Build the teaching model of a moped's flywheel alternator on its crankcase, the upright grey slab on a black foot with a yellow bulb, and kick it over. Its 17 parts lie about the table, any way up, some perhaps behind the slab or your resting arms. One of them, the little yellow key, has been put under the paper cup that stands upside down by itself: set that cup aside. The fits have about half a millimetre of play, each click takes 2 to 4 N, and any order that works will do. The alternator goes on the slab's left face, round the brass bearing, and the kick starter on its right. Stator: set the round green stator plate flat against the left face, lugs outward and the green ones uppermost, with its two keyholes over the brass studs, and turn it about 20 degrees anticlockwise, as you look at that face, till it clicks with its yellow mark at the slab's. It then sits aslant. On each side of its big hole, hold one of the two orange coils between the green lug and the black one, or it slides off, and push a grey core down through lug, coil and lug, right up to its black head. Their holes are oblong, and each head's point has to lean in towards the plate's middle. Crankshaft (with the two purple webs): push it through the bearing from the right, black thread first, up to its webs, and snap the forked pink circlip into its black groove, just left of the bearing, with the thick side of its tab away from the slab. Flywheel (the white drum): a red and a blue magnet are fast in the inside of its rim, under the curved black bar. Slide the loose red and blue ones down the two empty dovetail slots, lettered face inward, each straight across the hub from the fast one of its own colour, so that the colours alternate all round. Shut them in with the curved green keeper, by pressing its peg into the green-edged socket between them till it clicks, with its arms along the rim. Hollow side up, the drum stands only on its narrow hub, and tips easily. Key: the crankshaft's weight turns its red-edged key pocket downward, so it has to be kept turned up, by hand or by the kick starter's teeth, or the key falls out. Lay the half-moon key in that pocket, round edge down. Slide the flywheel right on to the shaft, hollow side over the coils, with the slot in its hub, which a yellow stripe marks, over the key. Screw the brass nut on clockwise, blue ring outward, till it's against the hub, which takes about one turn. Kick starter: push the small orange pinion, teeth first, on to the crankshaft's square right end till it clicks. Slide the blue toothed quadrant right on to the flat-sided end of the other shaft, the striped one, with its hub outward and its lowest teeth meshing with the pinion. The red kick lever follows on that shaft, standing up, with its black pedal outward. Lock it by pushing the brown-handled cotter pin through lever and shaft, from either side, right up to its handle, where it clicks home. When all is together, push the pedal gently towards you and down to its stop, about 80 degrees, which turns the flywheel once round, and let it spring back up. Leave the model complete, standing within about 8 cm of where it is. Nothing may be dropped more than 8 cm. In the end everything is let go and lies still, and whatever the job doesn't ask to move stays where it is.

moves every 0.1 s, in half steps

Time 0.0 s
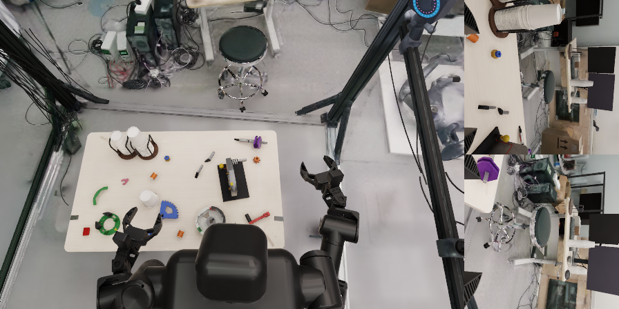C567 R582773364475527593597499526095e572766225 L416774314527525593596497473095e422730179

R481496475490494499500 L488498491488504501500
R465492452478488499500 L477496481478508501500
R465484452480488497500e549478475 L477492481478510503500e422432496
R465482452482488495500e553476479 L477494479478510503500e418424502
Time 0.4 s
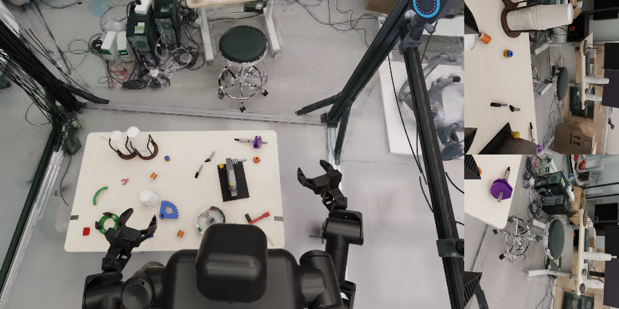C567 R576772356469539587595502532095e578763223 L412773311532537587595492469095e413722179

R461490444476488495500 L477498475472512502500
R465486452480488497500 L475496479476510503500
R465482452482488497500 L475492481478512505500
R463484446478488497500 L473494477476512503500
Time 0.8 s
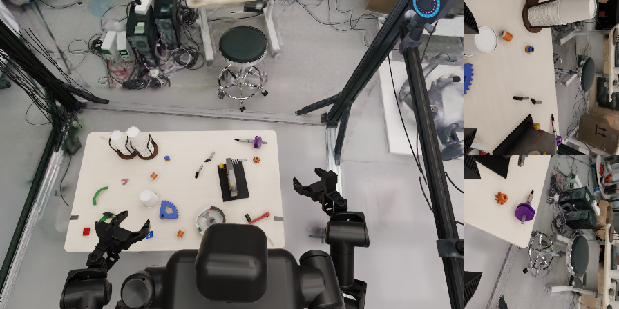C567 R569770344464554576592507539095e585760223 L407772306538552577592487463095e402712180

R462482454482488497500 L475494481478510503500
R464482456482488497500 L475494481478508505500
R461484448478486497500 L473494479474510503500
R466480456484488497500 L475494481478510503500
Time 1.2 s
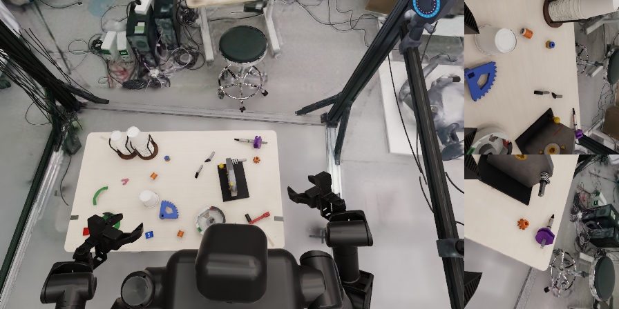C567 R560768334457564564588512547095e592758229 L403771302542564564590481460095e394704184

R466482456482490497500 L471494480478510505500
R473488446474490495500e622406535 L469494476474510503500
R471484442472490494500e620398539 L471494482478508503500
R464472426468486496500e630368537 L471494482478508503500
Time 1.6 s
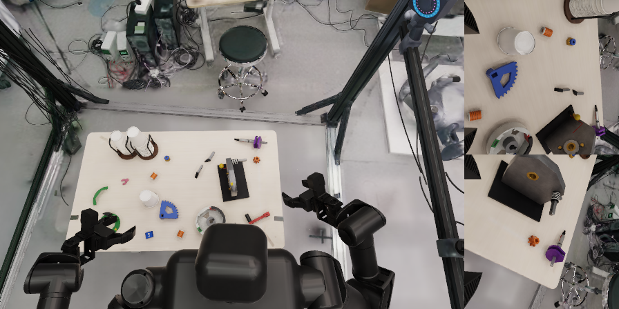C567 R554768328455570555585515551095e605748232 L398770298545574550587475458095e387697190

R459468416464486496500e634338535 L471494478474510503500
R462472418464488496500e616338532 L473494482478508503500
R460482418462488494500e594342539 L484496491490504501500
R466492430466488494500e562370543 L494498498
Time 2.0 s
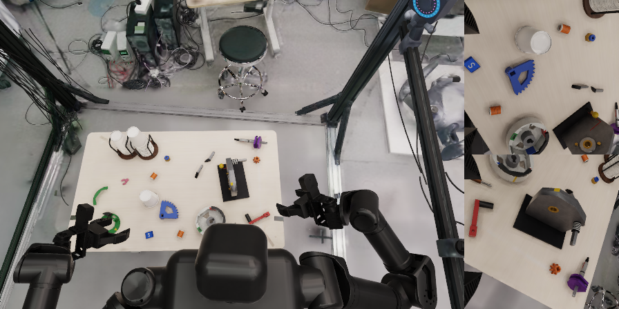C567 R545762314452580535580524555095e623723238 L395769295547580539585471457095e382693195

R471498446476488495500
R485500473488494497500
R485500477490494497500
R483496475490494499500
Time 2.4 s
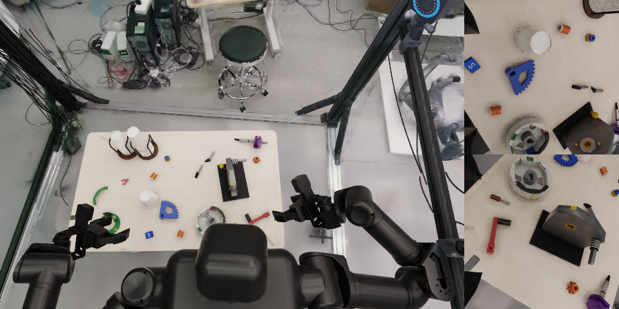C567 R541762307451584524578529556095e627711243 L394769295547580539585471457095e382693195

R485496477490494497500
R487498481492496500500
R489498483494496500500
R489498485494496500500
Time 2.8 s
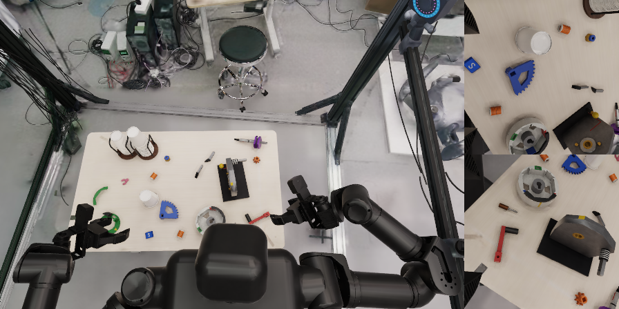C567 R539761304451586518576531557095e628705246 L394769295547580539585471457095e382693195

R491498487494496500500
R491498485494498500500
R491496485494498500500
R495498490
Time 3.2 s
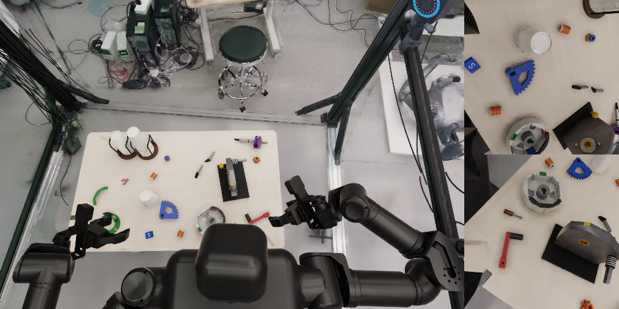C567 R537761301452586514575533557095e628700248 L394769295547580539585471457095e382693195

R496500496
hold
hold
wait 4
R511506523504506498500 L470496494498494504500
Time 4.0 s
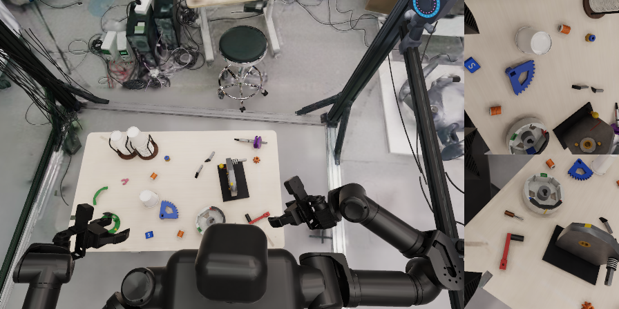C567 R537761302452586514576533556095e628699249 L394769295546580539586471457095e382693195

R522514545506512496500 L440490491498490506500
R527518556508516496500 L423488488500488508500
R516514531504508498500 L452492493500492504500
R514512531504510498500 L454492491500490504500
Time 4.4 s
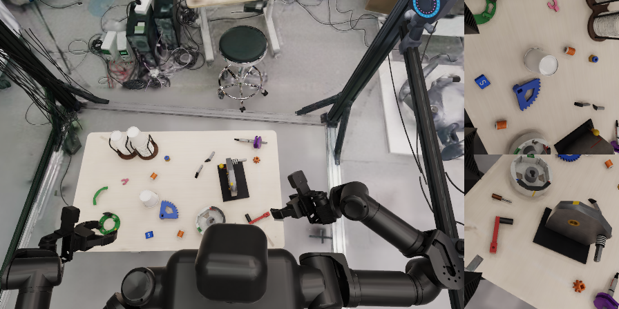C567 R541763310455586522580529552095e628699249 L382767293541582541589474463095e383691194

R522516545506514496500 L440490491498490506500
R527520554506516496500 L423488488498486508500
R516514531502508498500 L452492493500492504500
R518514531504508498500 L454492491500492504500
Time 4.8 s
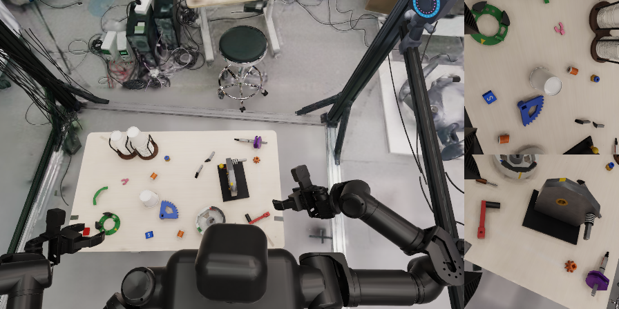C567 R545766319459586529585525546095e628697250 L371765292535583543592477469095e383690194

R524516543506512496500 L441490489500490506500
R525520551506516496500 L425488488498486508500
R516514531504510498500 L452492491498492506500
R518516529504510498500 L454492493500492506500
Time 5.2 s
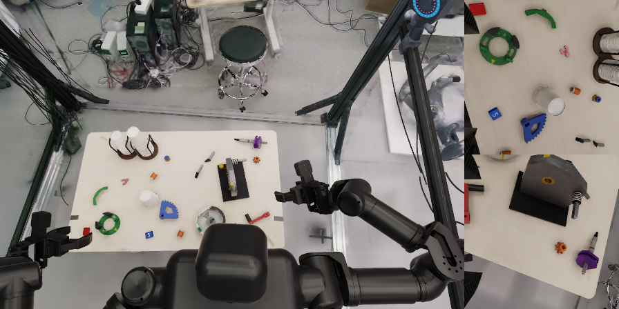C567 R549769328463585537589521540095e628693252 L360763290528585544595481476095e383689194

R522518543506514496500 L440490491500490506500
R525520547506514496500 L431488488500488506500
R519516527502508498500 L454492493500492504500
R510510509 L462492494500494504500
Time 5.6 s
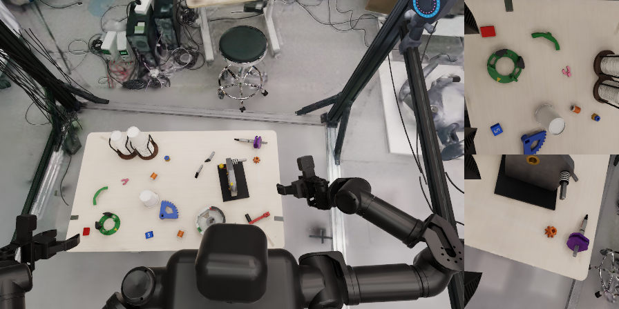C567 R553771335467584543592519534095e628689255 L349761288522586545597484482095e382688195

R502504502 L464494496498494504500
L464494494498494504500
L472496496
L476496497500496502500
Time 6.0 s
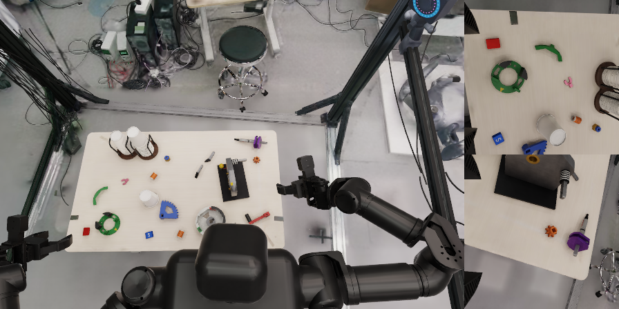C567 R553772335467584542592518534095e627689256 L343760287519587545598486485095e381688196

L482496497
L484496497500496502500
L484498497
L484498497
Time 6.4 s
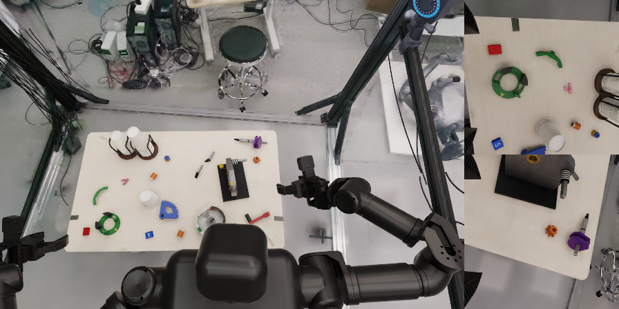C567 R553772335467585542592519534095e627689256 L339760287518587545598487487095e381688197

L484498497500498502500
L492500500
hold
hold
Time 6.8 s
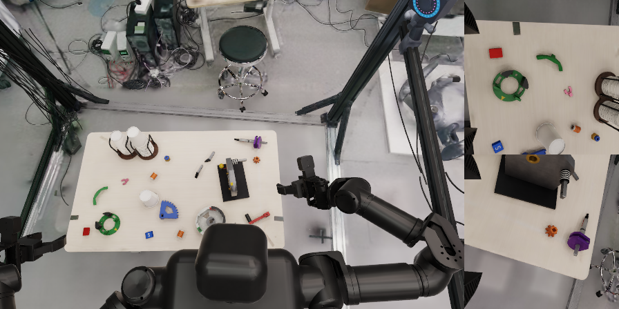C567 R553772335467584542592519534095e627689256 L338759286517588545599487488095e381688197

hold
hold
L511500511514508501486
L523500519528516502486
L541512526534518502488
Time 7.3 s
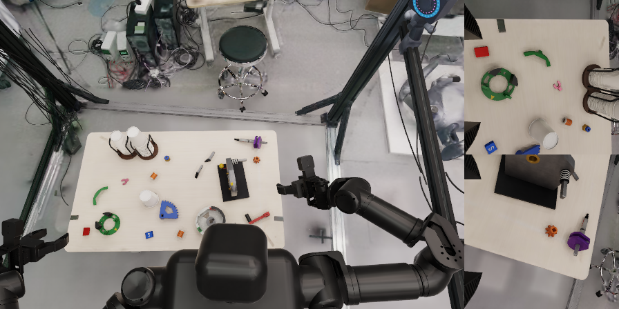C567 R553772335467584542592519534095e627689256 L341759289519581555597491479084e383691194

L552524537534518502494
L539518526520510499500
L537520524514508499500
L544526534518512501500
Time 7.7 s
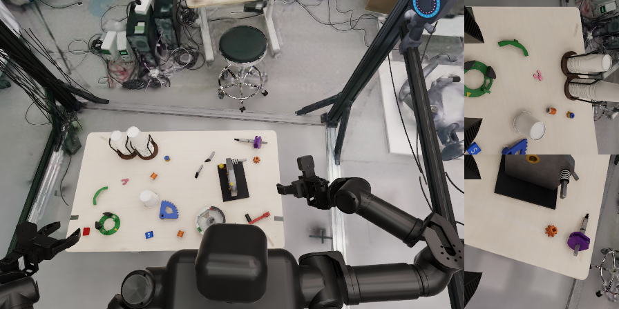C567 R553772335467584542592519534095e627689256 L349763296523572565595496470080e386699191

L554534539520514499500
L552534537512514501500
L552536537506516502500
L556534541504518502500
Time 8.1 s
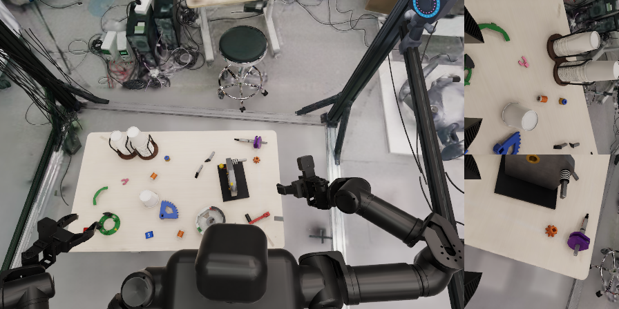C567 R553772335467584542592519534095e627689256 L359770303529568567592500460080e385705192

L539524526504510500500
L537524526500512502500
L542534532496516504500
L556536541496520504500
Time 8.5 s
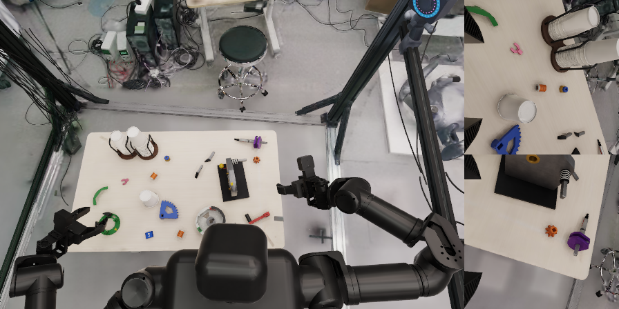C567 R553772335467584542592519534095e627689256 L367776310535569564587502451080e382707197

L539524526498514502500
L537526524496514502500
L542534530494516504500
L552540537494520504500
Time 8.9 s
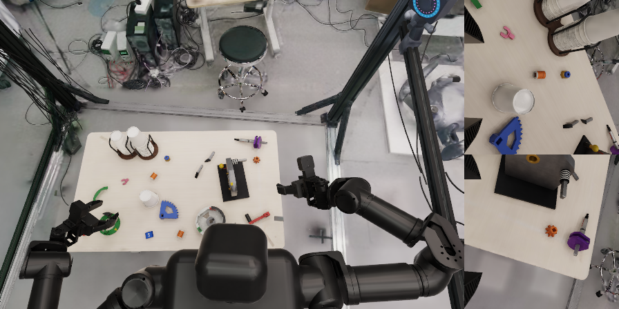C567 R553772335467584542592519534095e627689256 L376782316540572557581502441080e376707204

L535528524496514502500
L533528524496514504500
L538536530496518506500
L550542537494524506500
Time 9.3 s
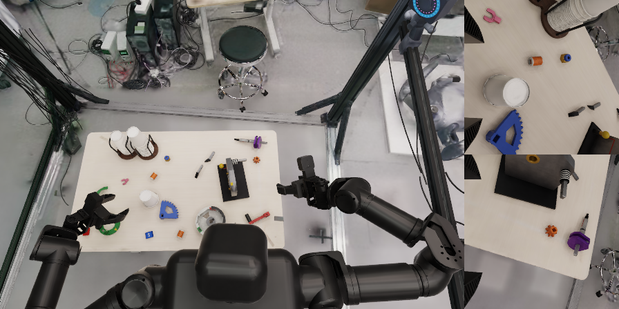C567 R553772335467584542592519534095e627689256 L384789322544575549573502431080e371708213

L529528520496514502500
L523524517496514502500
L523530517494516504500
L529526522496518506500
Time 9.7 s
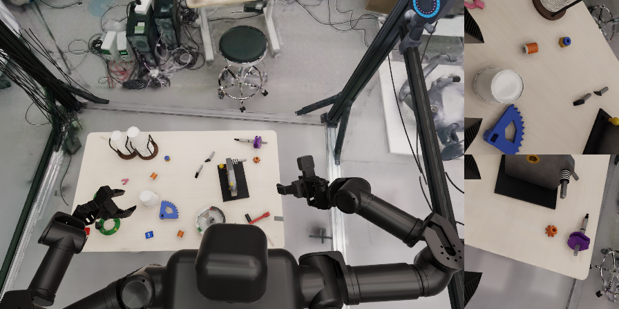C567 R553772335467584542592519534095e627689256 L390795326547578542564502423080e367708224

L521522515496514504500
L514516509496510502500
L510514507496510502500
L508514504496512504500
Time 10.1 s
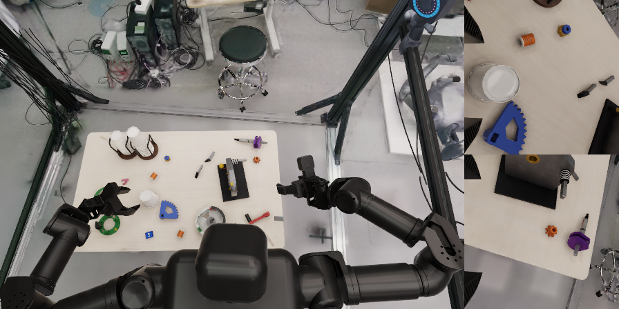C567 R553772335467584542592519534095e627689256 L392798328549580535558501418080e366707231

L508514506498512504500
L506512506498510502500
L506512504496510502500
L506512504496510504500
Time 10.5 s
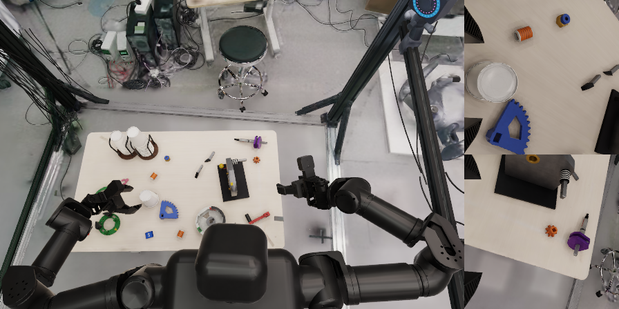C567 R553772335467584542592519534095e627689256 L394800329550581530551500414080e365706237

L506510504498508502500
L502506500
hold
hold
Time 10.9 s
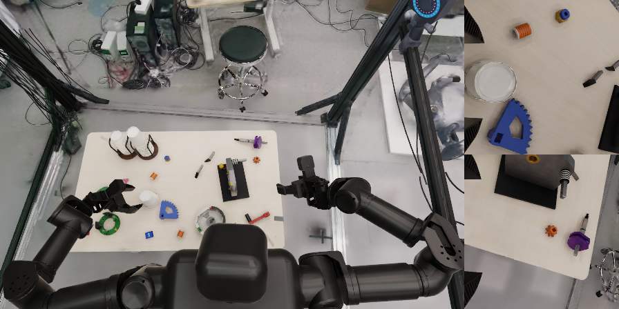C567 R553772335467584542592519534095e627689256 L395801329550582528549500413080e364705239

hold
L504504502
L506510504
L510512505
L508512502
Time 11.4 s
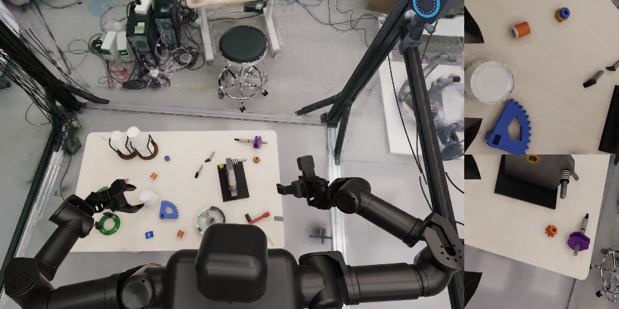C567 R553772335467584542592519534095e627689256 L396803330550582528549500413080e364705241

L508512502500502500500
L508512504
L508512502
L508512500
